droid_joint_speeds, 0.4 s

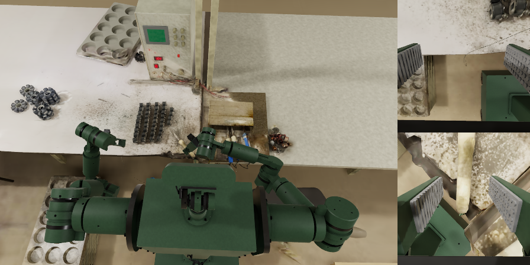R joints 152 -112 19 68 42 -88 -147, 426 55 41, 24 25 -94, 72 -69 0, 53. L joints -109 -86 109 -139 -7 139 -23, 396 435 104, 29 0 -96, -2 -100 -1, 85. Camera -131 0 1200, 49 1 -87, 4 -100 1

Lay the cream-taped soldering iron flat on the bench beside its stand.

[-0.04, -0.03, 0.08, 0.03, -0.07, -0.08, -0.03, 0.35, 0.00, 0.00, 0.00, 0.00, 0.00, 0.00, 0.00, 0.00]
